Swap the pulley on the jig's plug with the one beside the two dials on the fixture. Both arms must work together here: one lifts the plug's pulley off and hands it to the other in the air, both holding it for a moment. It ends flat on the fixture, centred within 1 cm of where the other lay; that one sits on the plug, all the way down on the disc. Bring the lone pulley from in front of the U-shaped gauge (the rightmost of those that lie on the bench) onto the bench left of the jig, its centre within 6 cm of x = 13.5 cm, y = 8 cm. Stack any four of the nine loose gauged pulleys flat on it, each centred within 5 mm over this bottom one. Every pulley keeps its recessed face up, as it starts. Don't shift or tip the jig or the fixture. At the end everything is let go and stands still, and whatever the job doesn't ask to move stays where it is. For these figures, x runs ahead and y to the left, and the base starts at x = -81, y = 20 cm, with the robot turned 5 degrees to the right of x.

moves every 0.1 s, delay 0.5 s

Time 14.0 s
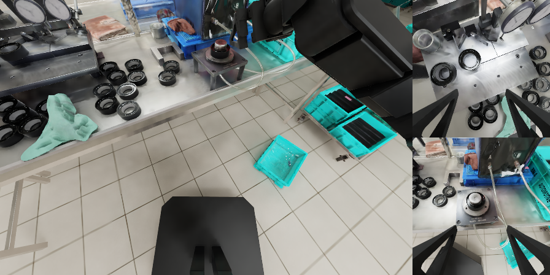C561 R528544352469565570591500541092e609537294 L362540339495586550599497513085e369521239

R488524516502504500500 L507511510507488505500
R495524515499503500500 L510513513507488505500
R495524514 L511513514507488505500
R497523513 L508519514505491505500
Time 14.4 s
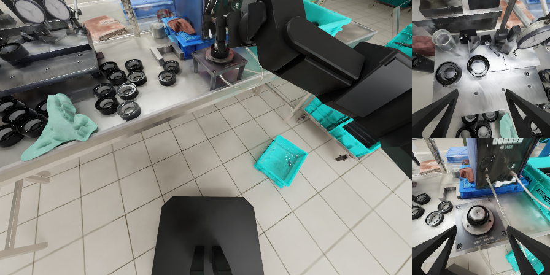C561 R520548361476553581596500528092e599541299 L359542342477578558593499538085e369521238

R497522512 L505521516504494504500
R497518508 L497524514500496502500
R498513505 L493525513
R498509502 L489522510
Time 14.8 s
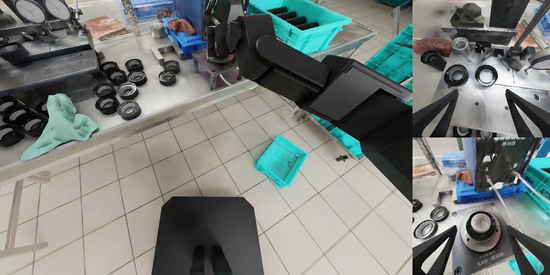C561 R516554367479549585597500524092e592546301 L356543345456567560580499559085e370524243

R498508500 L491519507
R497508499 L495518506
R497507499 L497517505
R497507499 L497515504
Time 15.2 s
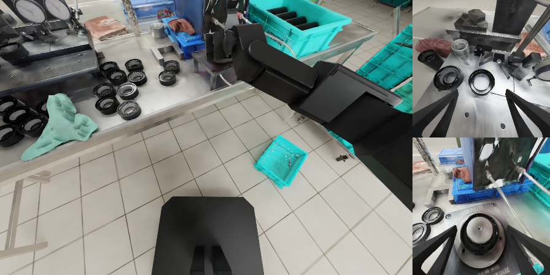C561 R516559372480549585597500523092e590549300 L356548351448561561575499566085e373530250

R498505499 L499514504
R499502500 L500512503
L500511503
L499512504
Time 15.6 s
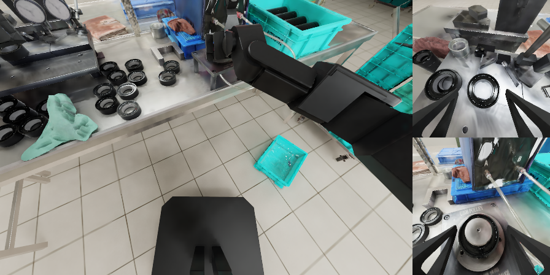C561 R516560372480550585597500523092e590549300 L352552354447561560575500566085e374532252

L500512504
L502510502
L503507501
L503506501
